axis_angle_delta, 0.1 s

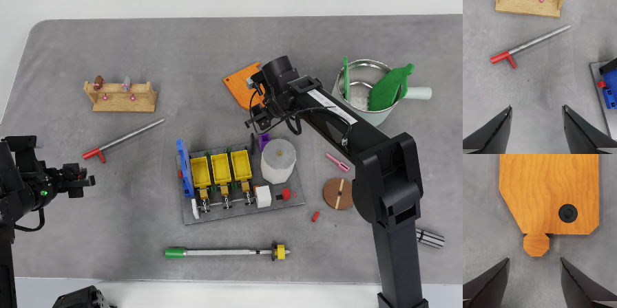R 487 -59 40, 35 21 -91, 52 -85 1, 41. L 251 332 214, 59 -10 -80, 1 -99 13, 40. Camera -1 2 866, 41 4 -91, 2 -100 -3

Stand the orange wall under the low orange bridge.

right position: 0.6 0.4 -0.7; rotation: 0.29 -0.95 0.09 1.2; gripper: 4.0
left position: 0.0 0.0 0.0; rotation: -0.45 0.87 0.22 0.1; gripper: 4.0
